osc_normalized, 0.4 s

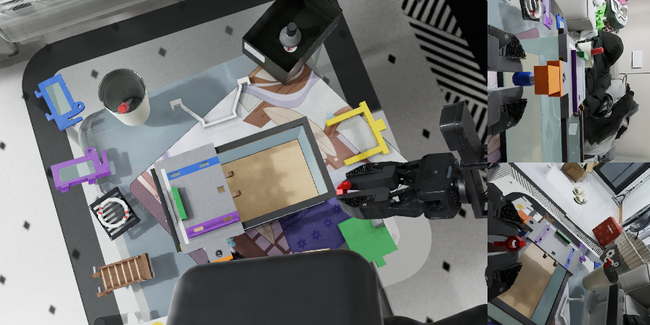R 222 -184 264, 31 80 -52, 65 -57 -50, 19. L 200 34 60, 99 -1 -10, -1 -100 -1, 17. Camera 130 16 1174, 20 -7 -98, -33 -94 0

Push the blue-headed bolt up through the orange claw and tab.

[0.000, 0.000, 0.000, 0.000, 0.000, 0.000, 1.00, -0.003, 0.004, 0.014, 0.002, 0.000, 0.000, 1.00]
